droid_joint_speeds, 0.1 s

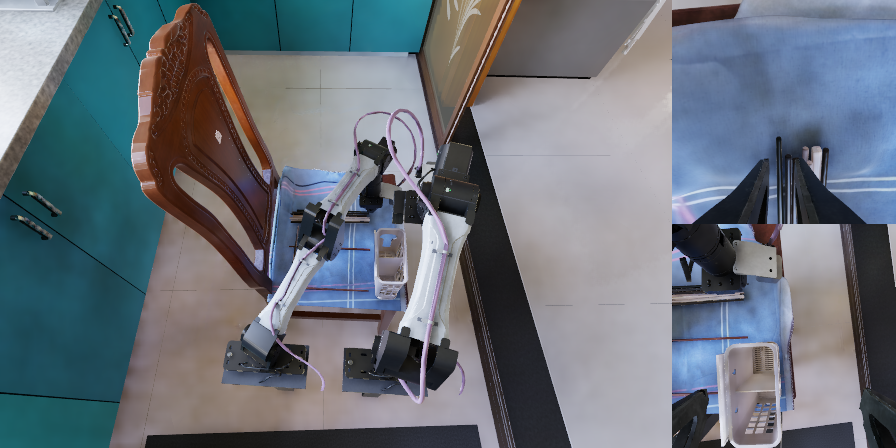R joints -13 75 90 -77 -6 -11, 282 -201 311, 46 -1 -89, -3 -100 0, 90. L joints -28 162 163 -89 5 62, 455 -110 53, -1 -9 -100, -100 1 1, 15. Camera -140 -36 970, 50 3 -87, 6 -100 0

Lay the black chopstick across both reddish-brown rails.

[0.00, 0.00, 0.00, 0.00, 0.00, 0.00, 0.00, -0.01, 0.03, -0.03, 0.03, 0.00, -0.01, 0.84]
